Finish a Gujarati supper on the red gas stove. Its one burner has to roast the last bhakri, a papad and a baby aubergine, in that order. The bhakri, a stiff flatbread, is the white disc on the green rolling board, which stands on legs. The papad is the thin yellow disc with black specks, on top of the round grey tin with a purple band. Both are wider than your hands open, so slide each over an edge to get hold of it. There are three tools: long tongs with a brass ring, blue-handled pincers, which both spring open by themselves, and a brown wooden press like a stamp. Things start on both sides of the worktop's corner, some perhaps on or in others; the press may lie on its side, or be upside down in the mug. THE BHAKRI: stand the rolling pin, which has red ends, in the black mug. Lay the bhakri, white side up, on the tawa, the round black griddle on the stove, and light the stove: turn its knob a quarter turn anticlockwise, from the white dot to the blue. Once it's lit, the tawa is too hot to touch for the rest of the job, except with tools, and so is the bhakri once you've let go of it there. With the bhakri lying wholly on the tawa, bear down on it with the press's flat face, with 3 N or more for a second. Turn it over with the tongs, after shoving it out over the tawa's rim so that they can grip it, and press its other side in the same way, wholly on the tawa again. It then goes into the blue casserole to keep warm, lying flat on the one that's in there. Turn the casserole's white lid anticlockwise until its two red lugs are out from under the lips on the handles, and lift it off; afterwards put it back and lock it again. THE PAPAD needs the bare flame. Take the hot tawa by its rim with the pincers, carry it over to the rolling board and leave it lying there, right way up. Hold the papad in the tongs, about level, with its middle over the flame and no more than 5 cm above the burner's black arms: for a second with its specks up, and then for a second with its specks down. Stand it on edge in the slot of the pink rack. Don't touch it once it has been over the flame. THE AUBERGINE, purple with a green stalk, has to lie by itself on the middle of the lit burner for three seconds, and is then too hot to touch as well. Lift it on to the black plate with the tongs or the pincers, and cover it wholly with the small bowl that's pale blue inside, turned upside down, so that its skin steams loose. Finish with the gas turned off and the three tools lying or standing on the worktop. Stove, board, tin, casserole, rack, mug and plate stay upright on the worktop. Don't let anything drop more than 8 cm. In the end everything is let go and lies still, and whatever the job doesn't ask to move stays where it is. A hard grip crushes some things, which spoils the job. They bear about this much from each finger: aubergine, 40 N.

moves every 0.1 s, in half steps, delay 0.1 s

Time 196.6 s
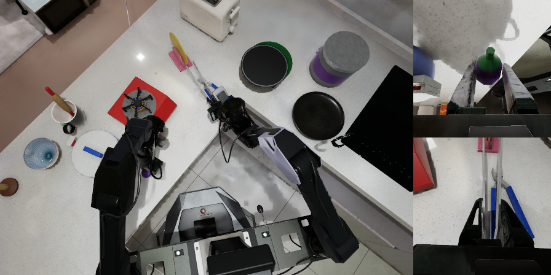C576 R505719347453549574585501553024 L447720279486594469580492440036

L484450550523558486490
L482444548522558489490
L480442547521560493490
L478438545523562498490
L478436545522560500490
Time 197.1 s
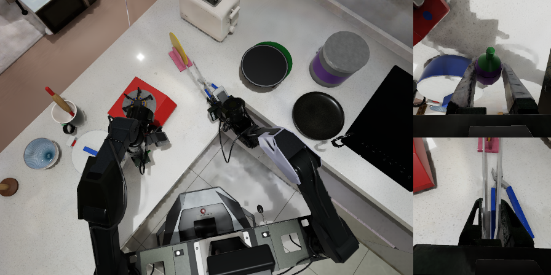C576 R505719347453549574585501553024 L442710290484598492539498408036

L479430541522560504490
L477430539521560508490
L476426537520560511490
L474422534520558515490
L479434541517556517490
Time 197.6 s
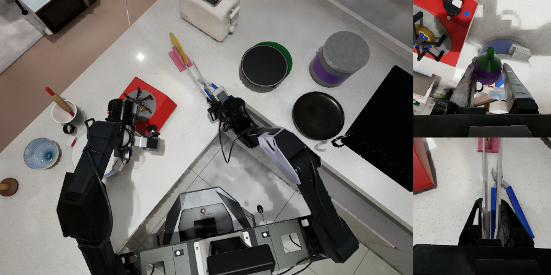C576 R505719347453549574585501553024 L436694300480596518481514403036

L484444548517552521490
L492466563516550523490
L500486573514548523490
L509516591512544524490
L516540600510542526490
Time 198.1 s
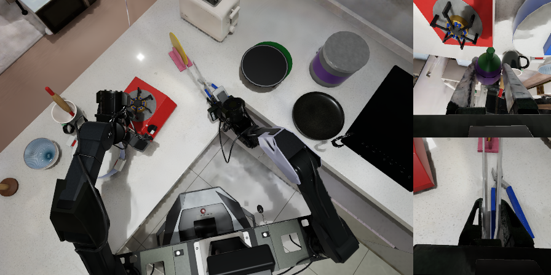C576 R505719347453549574585501553024 L432685316475588541435516426036

L525560604510542528490
L530570602509542530490
L528556576506530523490
L522540550504518515490
L516512525503510507490
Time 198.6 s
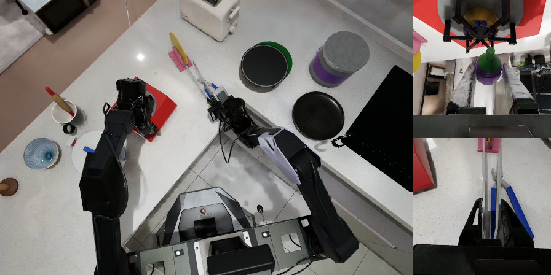C576 R505719347453549574585501553024 L436700338471578555412501452036

L510492512506504501490
L508488503
L506488499
L506490499
L506490499
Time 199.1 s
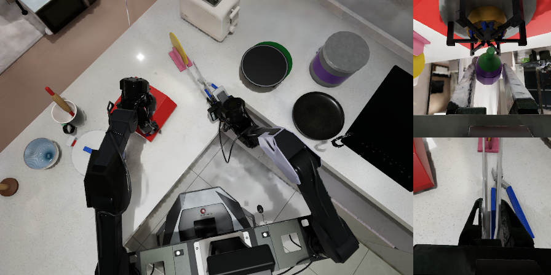C576 R505719347453549574585501553024 L437701341471577557411500454036

L506492499
L504496501
hold
hold
hold
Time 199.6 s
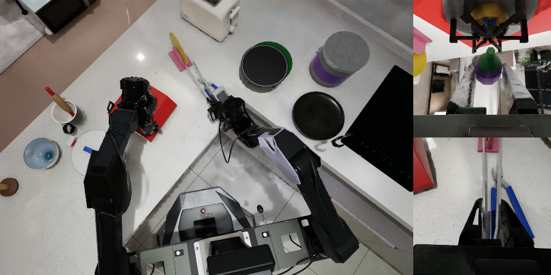C576 R505719347453549574585501553024 L437700341471576558411501455036

hold
L498516500
L494532499502498502490
L494536497
L497530495
L498520498
L498512500
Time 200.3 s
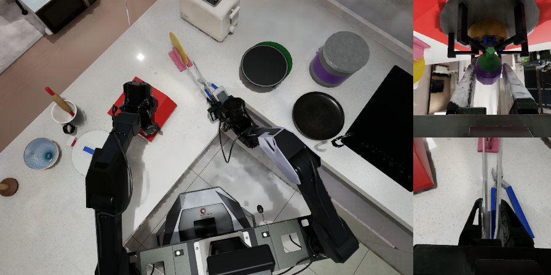C576 R505719347453549574585501553024 L437706341470576558411500454036

L498506500
hold
L498502500500500500518
L498502500500500500518
L498502500500500500513
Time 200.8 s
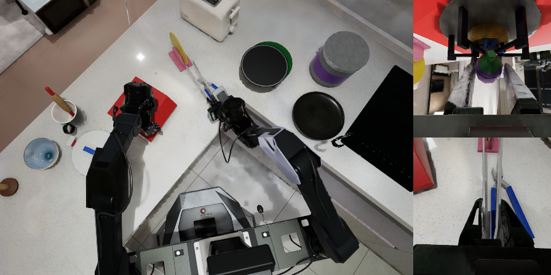C576 R505719347453549574585501553024 L437707341470575558411500454046

hold
hold
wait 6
R488494488496502510500 L500488498
R478490474491502517500 L503478494
R450474445482500536500 L505452485
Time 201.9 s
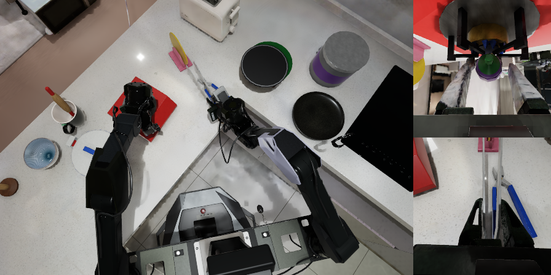C576 R505719346453549573585505552024 L437706340470576558411500454053

R428460423473500552500 L503428480
R415450411472496558500 L495418459502496500500
R414448409472496558500 L482422438502494500500
R418450409472498558500 L470432412500492500500
R418454407472498558500 L461438402500490500500
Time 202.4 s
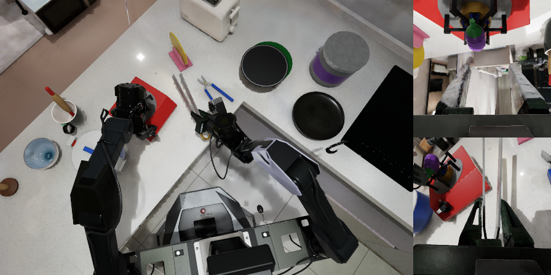C576 R488711328433539563572556541024 L435691330469576557412500452053

R416456405472498558500 L457440402500490500500
R417460403470498558500 L457442406502490500500
R417472403470498556500 L467458430502492500500
R419484401470498556500 L478472452
R423512404471496554500 L489490478
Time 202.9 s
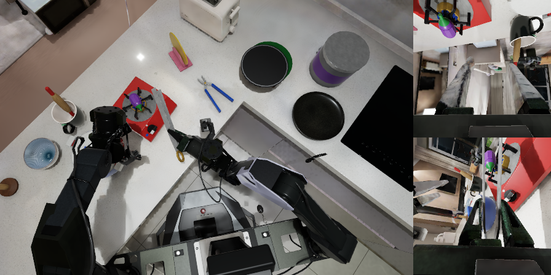C576 R469698307420515558530594519024 L427677309465575556415500447053

R422538406471496550500 L495500491
R444556432481498531500
R465562454489496514500
R485546479495498505500
R496526497
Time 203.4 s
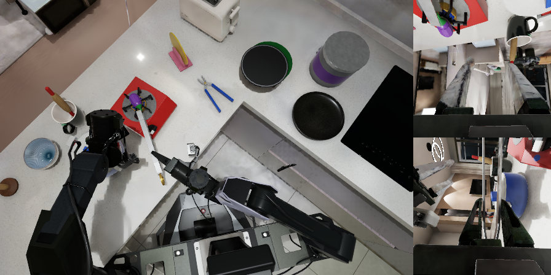C576 R456705290416499555499600501024 L426677308465575556416500447053

R500510502
R501502504
R501500504
R501498504
hold
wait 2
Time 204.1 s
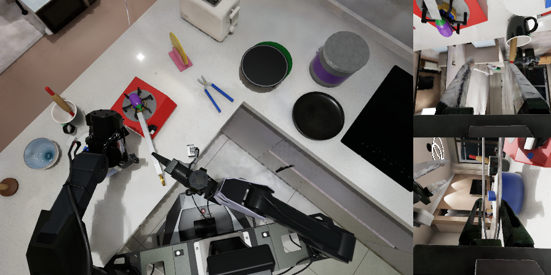C576 R456706290417499555499600501024 L426677308465575556416500446053

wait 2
R501502504
R501504508498504500500
R499506516
R495506517
R494506521
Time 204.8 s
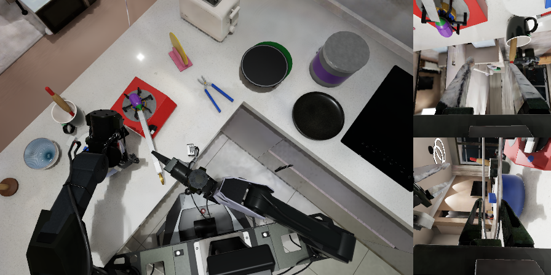C576 R455706292418498557498600501024 L426677308465575556416500446053

R494506521
R497504516
R498504510
R497504504
R498504502
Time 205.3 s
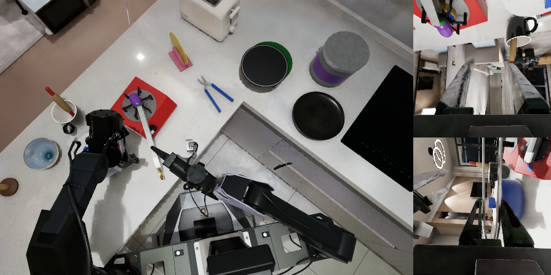C576 R454707296418498557498600501024 L426677308465575556416500446053

R500504500
R500504500
R500504500
R500504500
hold
hold
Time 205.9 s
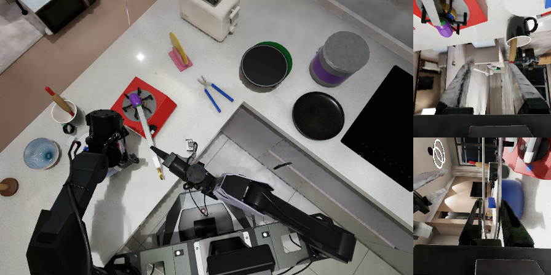C576 R454707296418499557499600500024 L426677308465575556416500446053

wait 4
R500500500500500498504
hold
hold
hold
R500496500502500500504
hold
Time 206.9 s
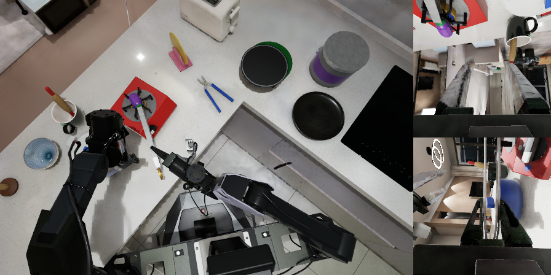C576 R454707296418499557499600500021 L426677308465575556416500446053

R500498500500500500490
R500498500500500500494
R500498500500500502494
R500500500500500500495
R500500500500500500493
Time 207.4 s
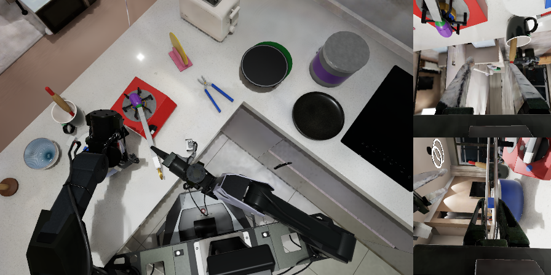C576 R454707296418499557499600501017 L426677308465575556416500446053

hold
hold
hold
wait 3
R500500500500500500484
hold
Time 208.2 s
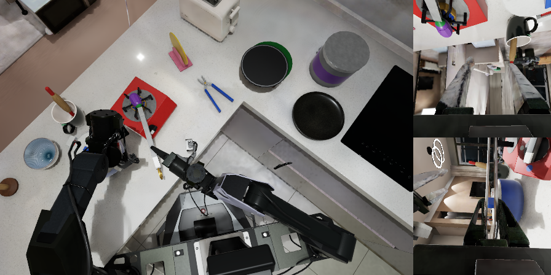C576 R454707296418499557499600501017 L426677308465575556416500446053

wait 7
R500496500
R500492500
R500478500
R500468500
R500466500
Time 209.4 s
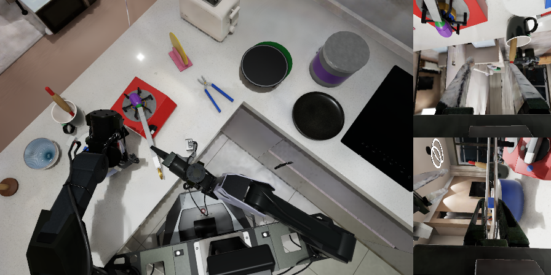C576 R454706296418500557500600500017 L426677308465575556416500446053

R500468500
R498480500
R498488500
R498494500
R500494500
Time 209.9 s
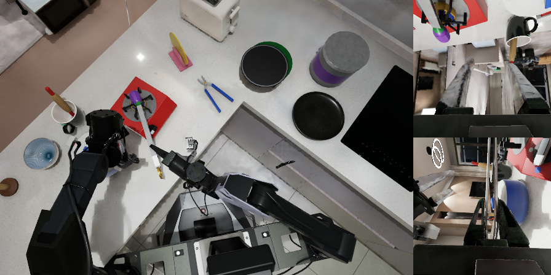C576 R455703296418500557500600500017 L426677308465575556416500446053

R498492500
R498492500
R500494500
R500494500
R500496500
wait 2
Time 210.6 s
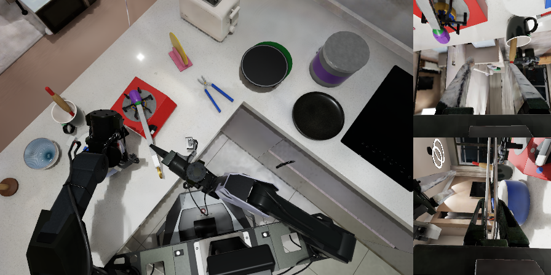C576 R455702296418499557500600501017 L426677308465575556416500446053

hold
R500486500
R500472500
R522446504498510502490 L502504502503490494500
R543426507498518502490 L506508503506480489500
R560408508497522504490 L513518506510464479500
R569396509497526508490 L520520511517452470500
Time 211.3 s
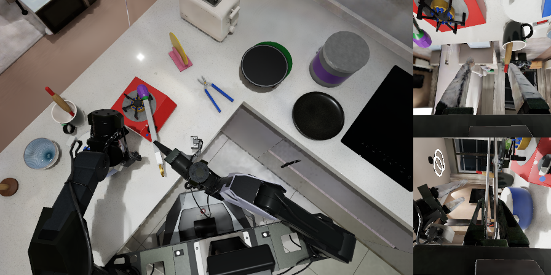C576 R460694298424501565501600499017 L426678307463576553424508436053

R579400511495530507490 L524524514519450469500
R583408512495530507490 L524526512519448469500
R591428511495532507490 L525526510519446471500
R597444512495534505490 L525526510519446471500
R601468513493536505490 L527526510521448473500
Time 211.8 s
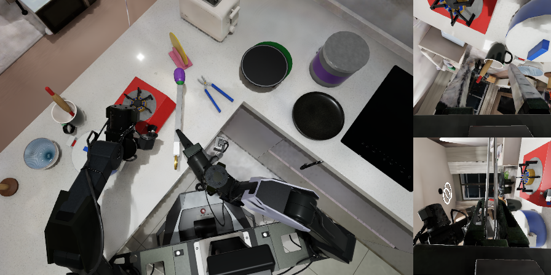C576 R481677303446502584496600494017 L431685309460578548471538412053

R607480518493538507490 L527524509523446473500
R610492520493540505490 L529526509525446474500
R614500521493542503490 L527526509524448476500
R616504523491544503490 L527526507524448476500
R616504523491544503490 L529526507526446476500
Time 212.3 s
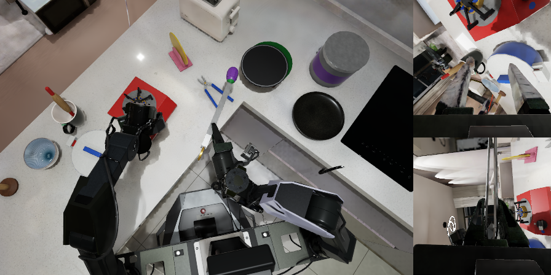C576 R508674307479506597488599491017 L436692311456579543529558424053

R616504523491542503490 L529526507528446476500
R618504524491542503490 L532526505526448478500
R616514523492542501490 L530526505528448478500
R612520521492540501490 L531526507530448479500
R604538519492538501490 L530526505530448479500
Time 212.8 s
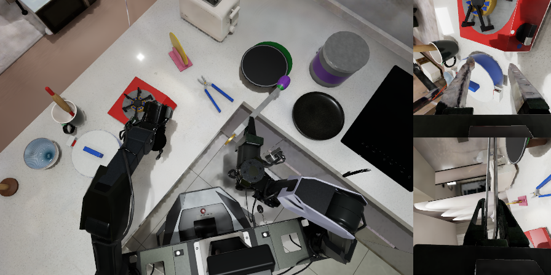C576 R535676312515513598480597490017 L442698312452578540573561468053

R600548519490538498490 L532526505532448481500
R592568517490534498490 L530526503534450481500
R588580517490532496490 L532526501534450481500
R585592514489530494490 L530524501534450481500
R581602511487530494490 L532526503535450482500
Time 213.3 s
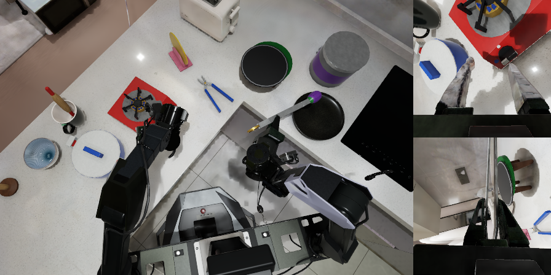C576 R557687317542518589471596494017 L449705313447576538585545527053

R565584509489524494490 L530526501537452482500
R548564506489516492490 L533526499537452482500
R526536502493508495490 L531524499537452482500
R512518500495504495490 L530524501539456482500
R504508499 L524518500529468486500
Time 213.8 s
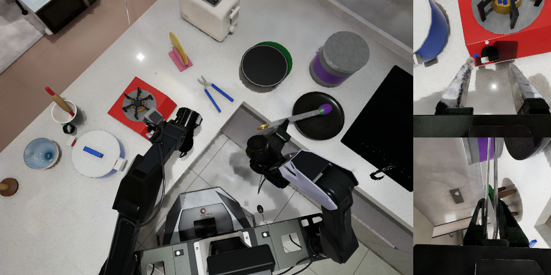C576 R568701318554522581472596492017 L456711313442572538562508578053

R504508499 L518512499520480491500
R505508497 L510504502511490498500
R505508497 L506500501
R504506499 L504498501
R504504499 L504498501
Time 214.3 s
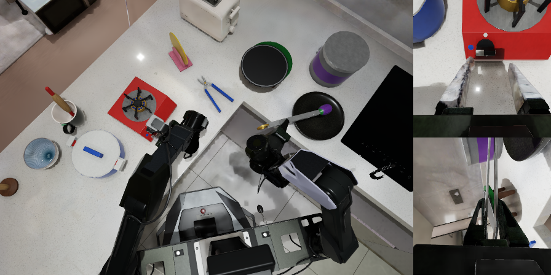C576 R568701318555522581473596492017 L458713313441571538554500584053

L504498501
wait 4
R500510498
R501520496
R501540492
R502558488
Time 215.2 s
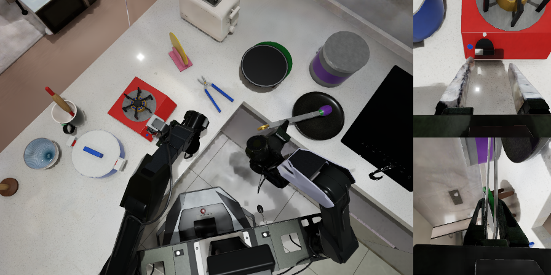C576 R569703318555522580472596492017 L458713313441571539554499584053

R502558490
R499552492
R499534496
R498522498
R498512500
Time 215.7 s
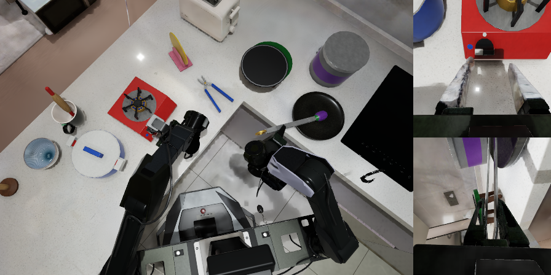C576 R569713316555522580473596492017 L458713313441571539554499584053

R498506502
R498504502500498500514
hold
hold
R498502500500498502489
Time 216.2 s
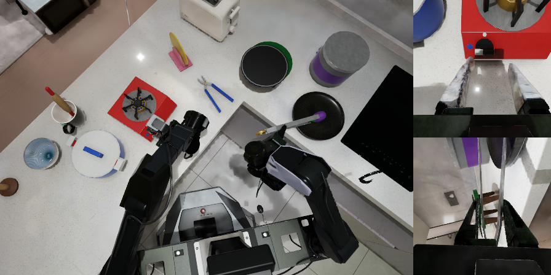C576 R569714316556522580473596492031 L458713313441571539554499584053

R498500500500500502488
R500498500500500500492
hold
hold
hold
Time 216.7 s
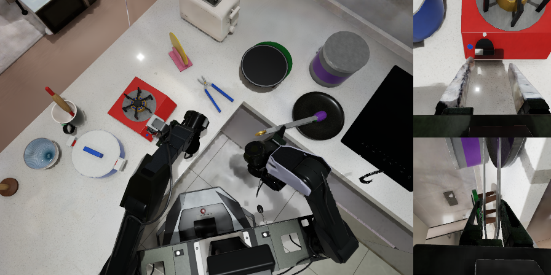C576 R569714316555522580473596492023 L458713313441571539554499584053

R490498496500500500507
R481494495
R461486490
R442480484
R445480487
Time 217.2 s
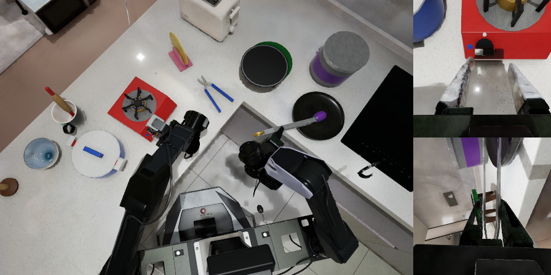C576 R566714315557523579474596491023 L458713313441571539554499584053

R457480491
R479488494
R488494498
R494496499
R496498499
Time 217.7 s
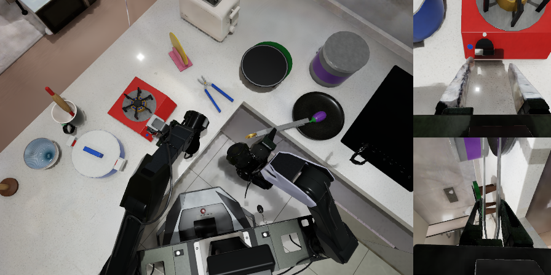C576 R560712313556523580473596491023 L458713313441571539554499584053

R496498499
R496498499
R496498499
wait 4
L485516508
L469534513
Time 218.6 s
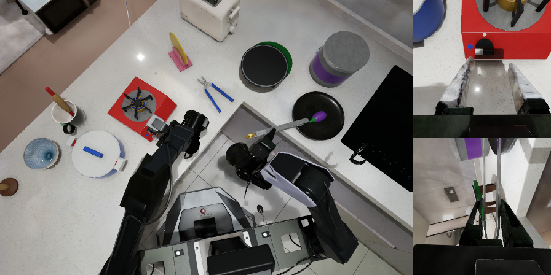C576 R559711313555522580473596492023 L458713313441571539555499584053

L459542516
L457540517
L471530514
L481524507
L489514502498502500460
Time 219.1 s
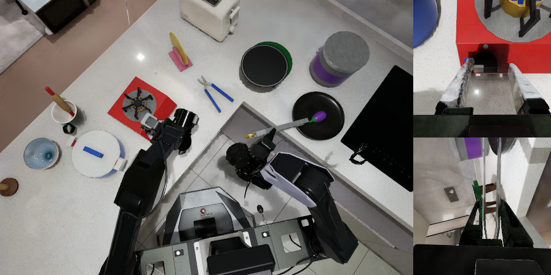C576 R559711313555522580473596492023 L451721317440570540554499584053

L496506501498502498460
L496502499498500498470
L500500502500500498476
L500502502500500498476
L498500502500500498476
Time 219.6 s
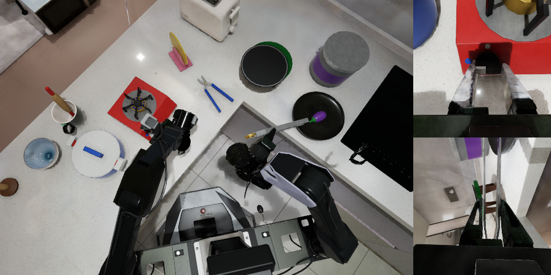C576 R559711313555522580473596492023 L451722317440570539555500583034

hold
hold
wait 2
R500484500 L500500502493508503490
R500468500 L500500502487516508490
R498446502497496495504 L500500502473532518490
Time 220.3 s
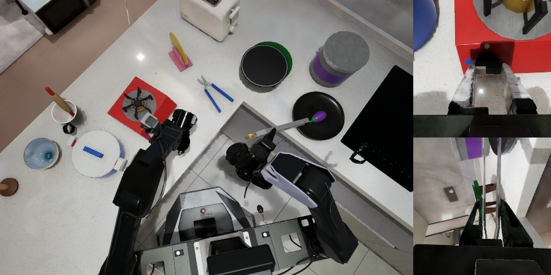C576 R559710313556523580475596491023 L451722317441571539559505581034

R495436503492492489500 L500500502461546526490
R489450506480484476490 L500500502459550528490
R485470508469478465491 L500500502459552528490
R485486508466476460490 L500500502459552530490
R487490506466474460491 L502500502459550528490
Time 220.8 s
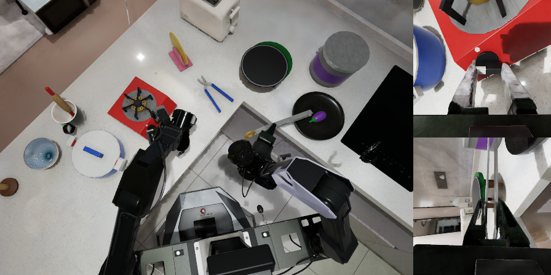C576 R557701314550526583505594467016 L450722316441571539581549532034

R487492508466474460485 L502500502459552528490
R489490506466476458485 L502500502457552529490
R489490508464476458485 L502502502459550528490
R487490508464476458490 L504502503459550528490
R486488510466476458490 L504502503470536519490
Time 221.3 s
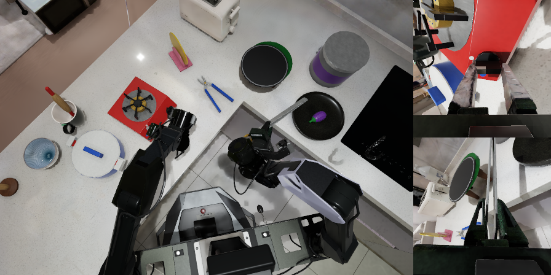C576 R554700315543534583547571447016 L450722316441571538568570476034

R488490510466474458490 L504502503482524513490
R489492508464476458490 L504504503491512507490
R489492508464476458490 L504504503
R486490510464476458490 L504504501500502502516
R489492508466478460490 L504504501500502502516
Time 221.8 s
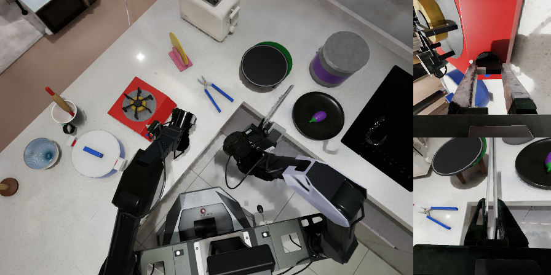C576 R550698317540545580581525446016 L450722317441571539558571459035

R493494507474484471490 L504502499498502502513
R495500505483490481490 L501502494
R497504504491494490490 L503500496
R500506502
R502506500
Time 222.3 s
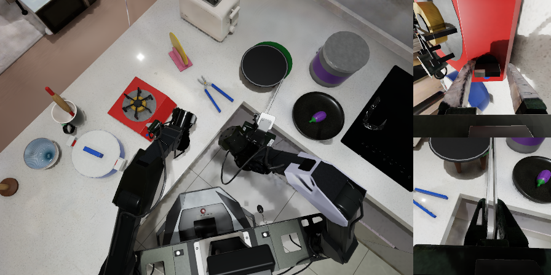C576 R548696318540549577589500454016 L450722317441571539557571458049

R502506500
R502504502
R502504502
R504504501
R504504501
hold
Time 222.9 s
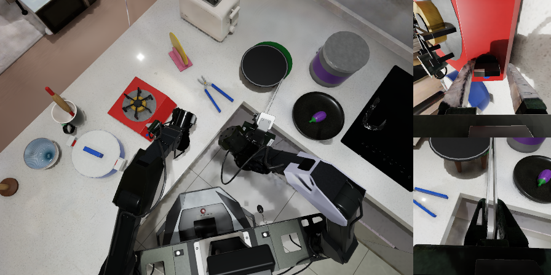C576 R548696318540550577589500454016 L450722317441571539557570458049

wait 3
L507490495
L516480490
R471494514498486500490 L526458480502500498500
R445488525498470500490 L529438472503500496500
R408494542500452502490 L492418472506498489500
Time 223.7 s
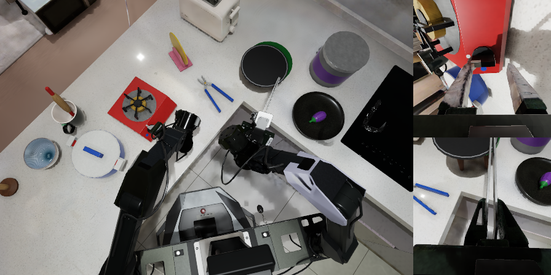C576 R545697319535551579592497461016 L453719313441572537557570457049

R384506550497440504490 L453412476507496483500
R376530552495438503490 L409414473507492481500
R375548554496438501490 L391424474508490479500
R379560557496438501490 L380446468506488475495
R383566558494438499490 L374462465506488475495
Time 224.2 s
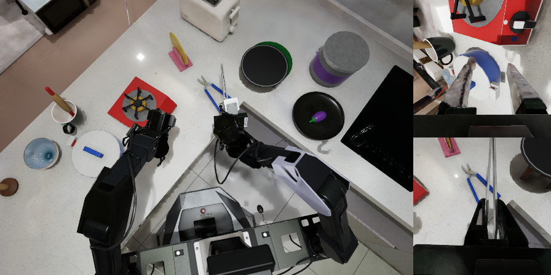C576 R512701333482554582597499522016 L437700307455580539571559462047

R392578555494442497490 L366478462506486475492
R398592552492446497490 L366486462509486473495
R416610543492456497490 L363490461508486475492
R433622536494466497490 L363490459506486475494
R467622515493482495490 L363490459506486475500
